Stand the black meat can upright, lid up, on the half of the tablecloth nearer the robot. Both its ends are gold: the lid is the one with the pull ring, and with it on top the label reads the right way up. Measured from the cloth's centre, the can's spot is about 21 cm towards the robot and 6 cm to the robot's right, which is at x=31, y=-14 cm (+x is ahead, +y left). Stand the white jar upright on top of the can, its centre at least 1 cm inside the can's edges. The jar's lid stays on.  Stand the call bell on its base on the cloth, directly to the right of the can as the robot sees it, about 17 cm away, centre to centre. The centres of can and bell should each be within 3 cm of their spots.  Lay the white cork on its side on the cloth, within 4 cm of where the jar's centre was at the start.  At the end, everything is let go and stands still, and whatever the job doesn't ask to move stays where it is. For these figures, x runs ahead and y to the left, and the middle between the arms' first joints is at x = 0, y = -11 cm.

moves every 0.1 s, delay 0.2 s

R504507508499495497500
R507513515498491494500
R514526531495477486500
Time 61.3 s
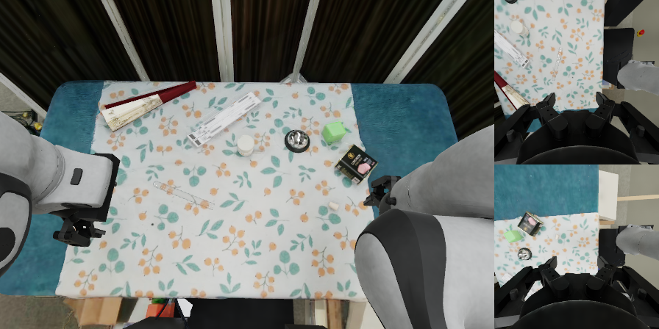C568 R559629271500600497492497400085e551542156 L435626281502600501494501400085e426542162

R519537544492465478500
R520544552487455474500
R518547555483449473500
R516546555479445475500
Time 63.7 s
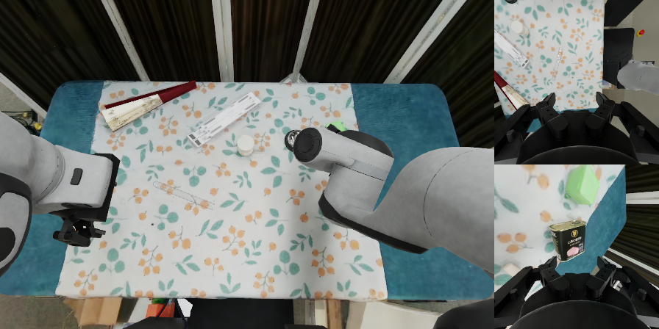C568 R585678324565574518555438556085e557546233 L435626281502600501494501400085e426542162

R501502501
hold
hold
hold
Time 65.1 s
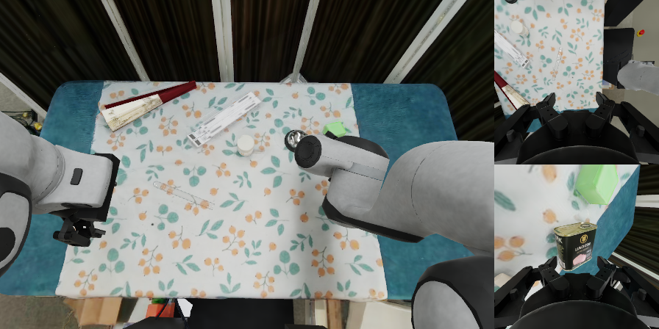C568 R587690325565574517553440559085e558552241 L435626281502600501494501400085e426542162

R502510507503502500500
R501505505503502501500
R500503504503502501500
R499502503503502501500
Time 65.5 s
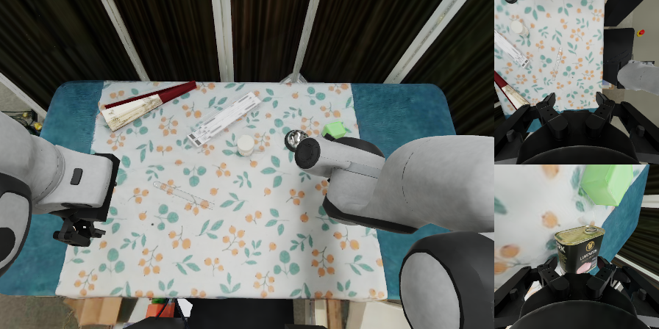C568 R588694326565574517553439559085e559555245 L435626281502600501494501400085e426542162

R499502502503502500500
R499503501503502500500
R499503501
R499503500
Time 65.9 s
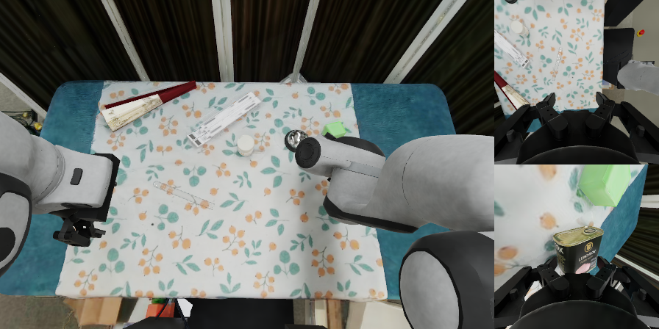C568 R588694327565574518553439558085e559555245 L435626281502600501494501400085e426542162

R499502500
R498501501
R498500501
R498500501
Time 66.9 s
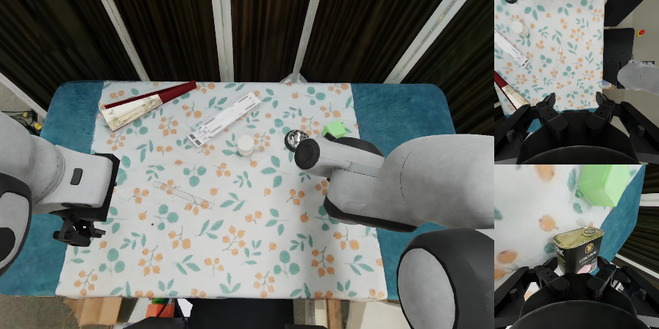C568 R588695327565574519554438557085e559556246 L435626281502600501494501400085e426542162

hold
hold
R501500499499500500460
R501500499499500500460
R501501499499500500460
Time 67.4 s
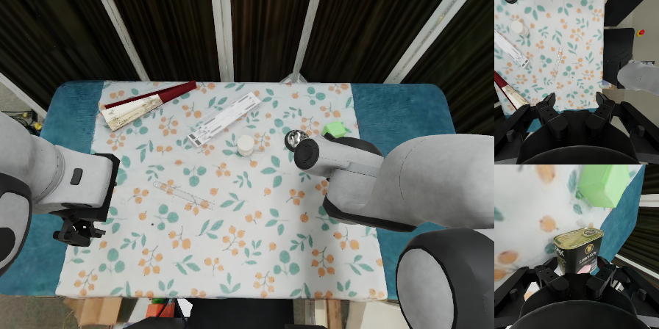C568 R588695327565574519554438557082e559556245 L435626281502600501494501400085e426542162

R502503495498501501460
R504507492498501501460
R504509491497501501460
R504509491497501501460
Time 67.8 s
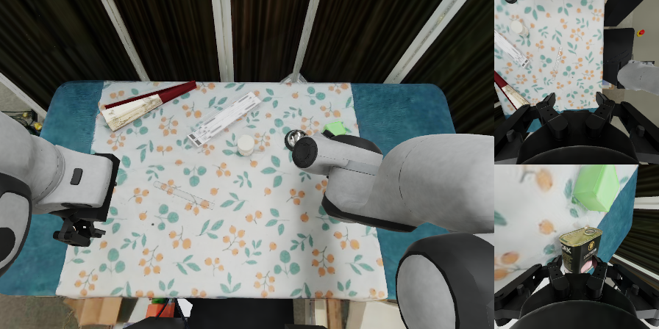C568 R587692329565573520553436556063e558555245 L435626281502600501494501400085e426542162

R504510491497501501460
R499498489496501502490
R494487486494501504490
R493479485493501505490
R492474484492500506460
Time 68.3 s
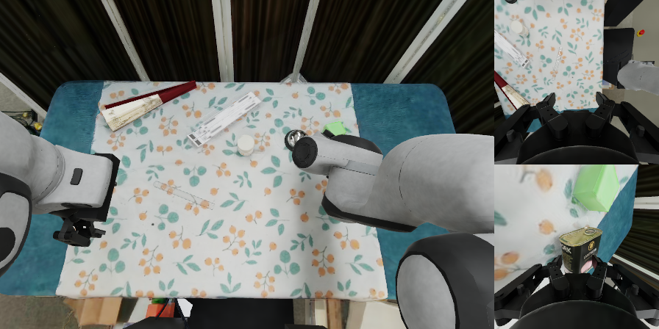C568 R587692329565573520554437556061e558554244 L435626281502600501494501400085e426542162

R494472484487499510460
R496471484483499513460
R501471488478498519460
R506472493475498522460
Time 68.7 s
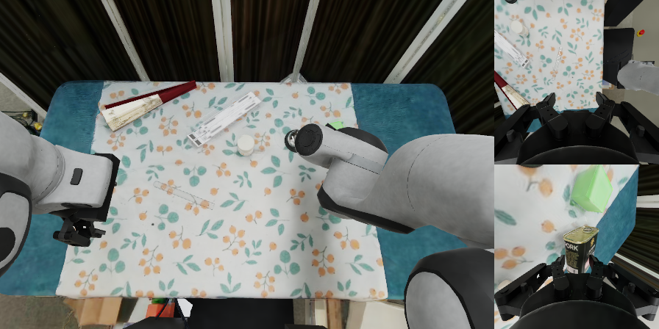C568 R584686327560579512560446560050e559552241 L435626281502600501494501400085e426542162

R509474499473497524460
R510477502472497525460
R509480506471497526460
R507485510471497527490
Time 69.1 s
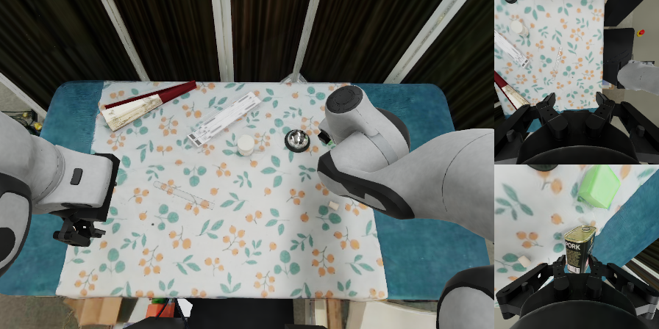C568 R586681326539591491569477568048e564551239 L435626281502600501494501400085e426542162

R505490513473497527490
R504494515475497526490
R503497515477498525490
R501498515479498524490
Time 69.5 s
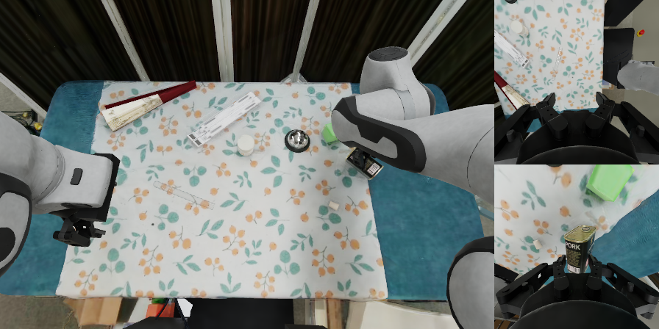C568 R589678326518592466571512570048e570558245 L435626281502600501494501400085e426542162

R500497514483498522490
R498499513485498520490
R496500510489499517490
R494500508492499515490
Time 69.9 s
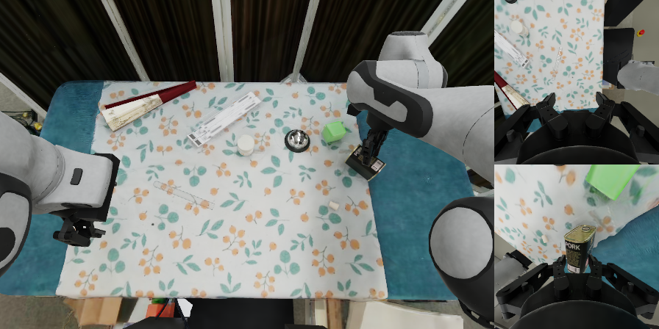C568 R592679329505586450567535566048e575569254 L435626281502600501494501400085e426542162

R492500506495499513537
R491500504497499511538
R490500503498499510538
R491497501499499509531
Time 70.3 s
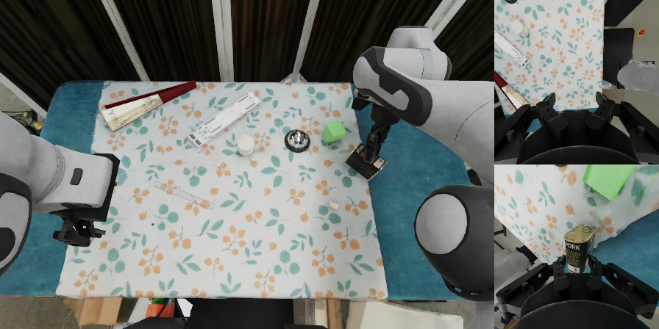C568 R593680331500583445565542563054e577577258 L435626281502600501494501400085e426542162

R493496501500497499521
R496498501502496488512
R498500501503495477500
R498503501504494470500
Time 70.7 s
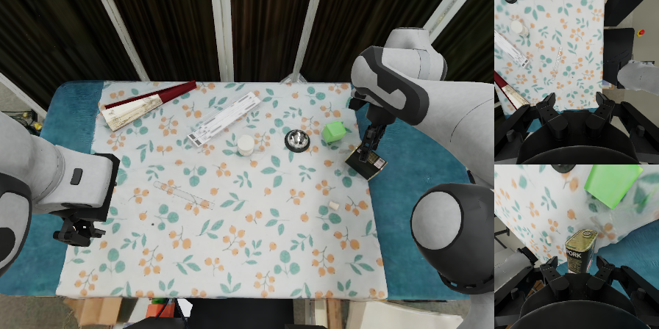C568 R591681331499583444564544564085e576579260 L435626281502600501494501400085e426542162

R498504500504494466500
R500502497505493465500
R503501497505494465500
R505501498506494467500
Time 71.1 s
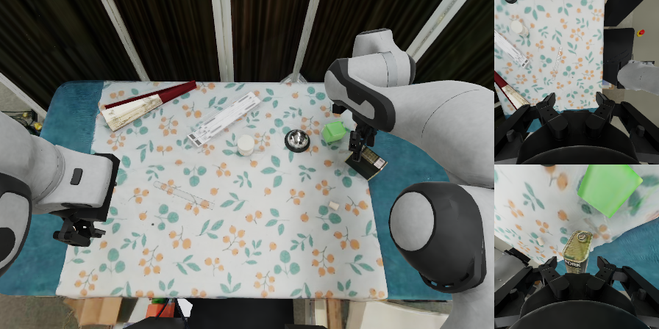C568 R589684334526580446570524568085e568579262 L435626281502600501494501400085e426542162

R506499497505495476500
R507498498504497486500
R509497498504498492500
R512497498503499495500
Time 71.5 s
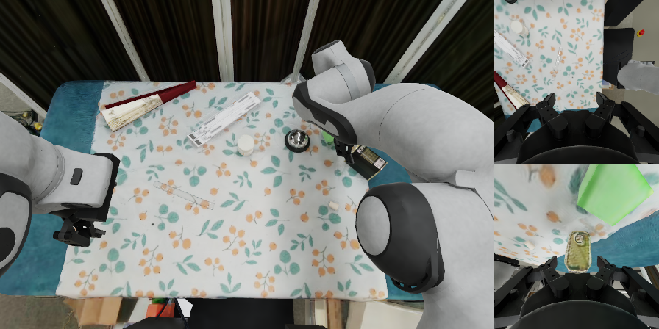C568 R587685334548571449570505572085e561579263 L435626281502600501494501400085e426542162

R511497498503499496500
R508497498503499497500
R505497497502499498500
R502496496
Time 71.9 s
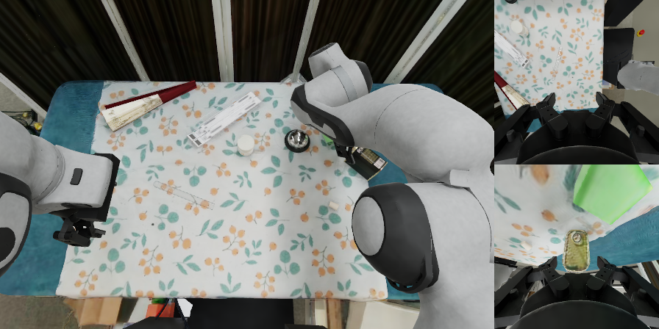C568 R589685334550571450570502572085e560579263 L435626281502600501494501400085e426542162

R500495496
R499496497
R499498499
hold
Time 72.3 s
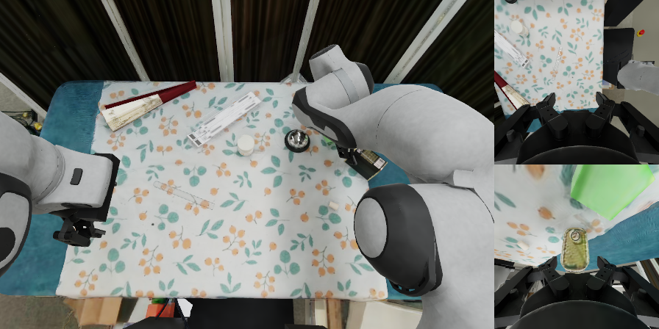C568 R590684333551571451569500572085e560578262 L435626281502600501494501400085e426542162

hold
R501502501
hold
hold
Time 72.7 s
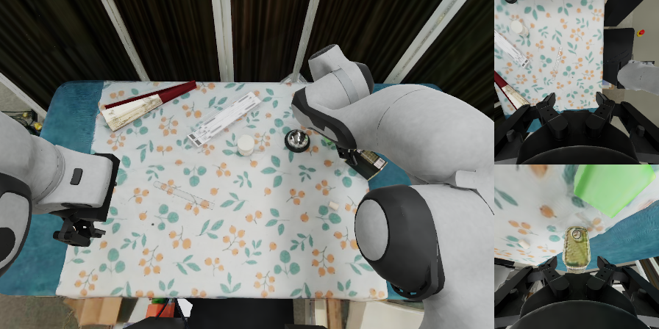C568 R590684333551570451569500572085e559577262 L435626281502600501494501400085e426542162

R499502501
R499501501
R499501501
R499501501
R499502501500500500460
R499502501500500500460
R499502501500500500460
R500502501500500500460
R500502501500500500460
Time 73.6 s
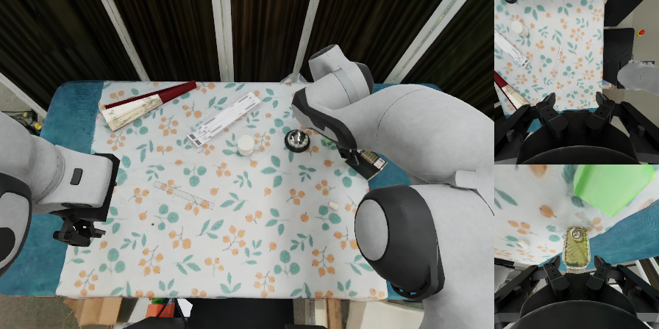C568 R590684333551570451569500572063e559577262 L435626281502600501494501400085e426542162

R500501501500500500460
R500501501500500500460
R500501501500500500460
R500490501500500500460
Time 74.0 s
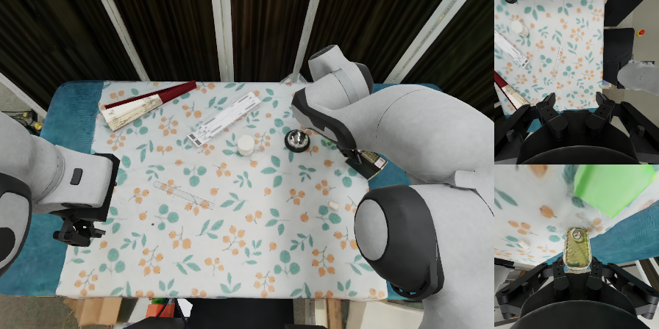C568 R590684333551570451569500572048e559577262 L435626281502600501494501400085e426542162

R500480501
R490462494506510495490
R479445487512519490490
R458442471520533484490
R442446456524542479490
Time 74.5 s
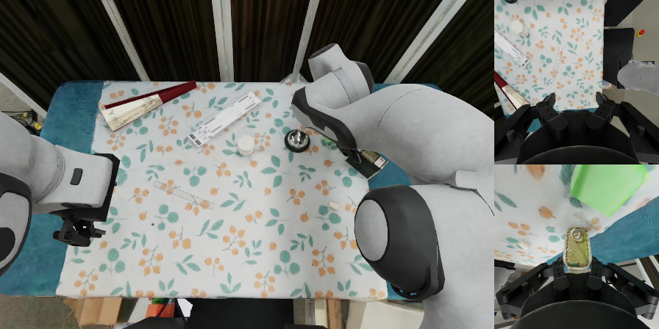C568 R589681334551571452574493567048e558574260 L435626281502600501494501400085e426542162

R435460445526549475490
R436471439526552473490
R443480439526553471490
R449483442525554470490
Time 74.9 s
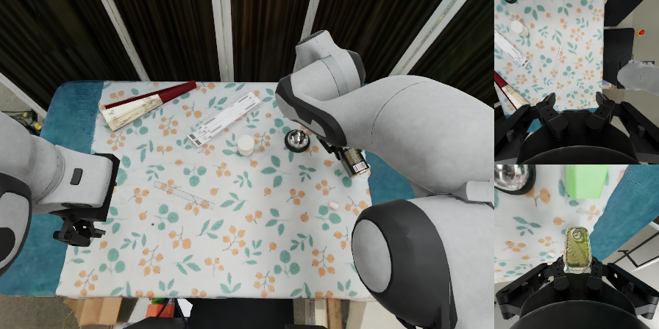C568 R569672326545574450589461522048e553566255 L435626281502600501494501400085e426542162

R453484446525555470490
R453484450525555469490
R454484452524555469490
R453485454523555468490
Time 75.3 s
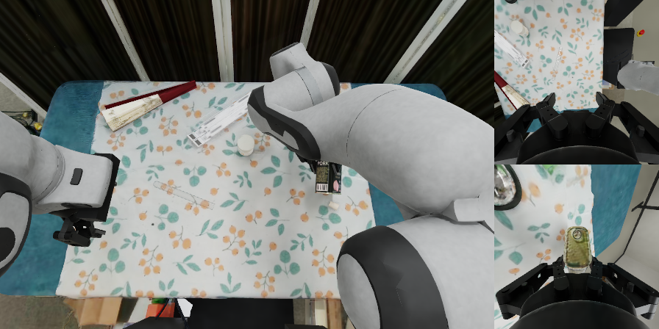C568 R552671313540573445568436464048e546560249 L435626281502600501494501400085e426542162

R452485454522554467490
R452486454521554466490
R450486454520554465490
R449486453519554465490
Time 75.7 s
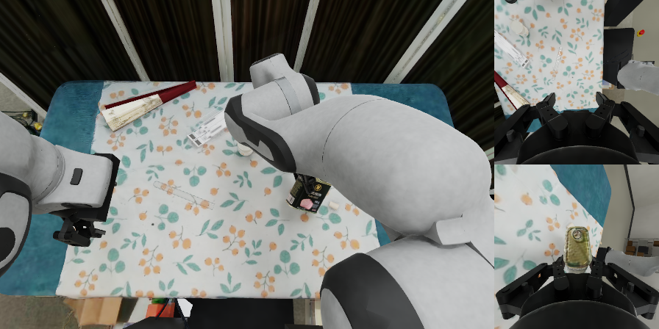C568 R536671302534573441511434425048e540557245 L435626281502600501494501400085e426542162

R447485452518554464490
R445485450516554463490
R441490448515553463490
R437495445514552462490
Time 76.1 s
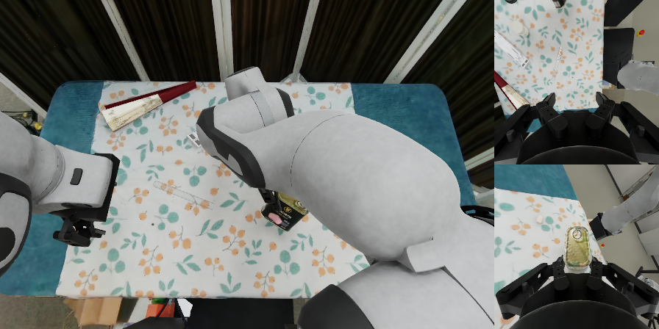C568 R519671291529572437447458427048e534555241 L435626281502600501494501400085e426542162

R448509453512543468490
R460521461510535473490
R479524476506523484490
R492522486502514492490
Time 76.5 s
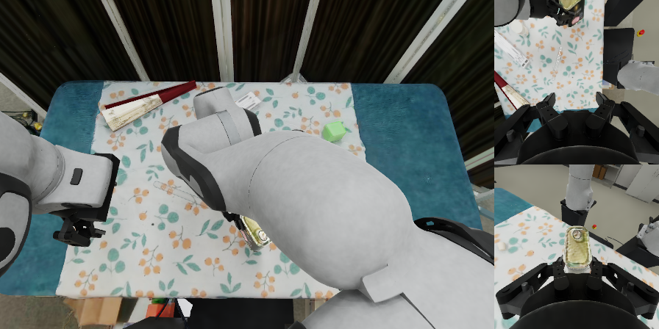C568 R500675279526571435410493456048e528555238 L435626281502600501494501400085e426542162

R500515494500508497490
R501509497499506500490
R499504497499504501490
R496502496499503502490
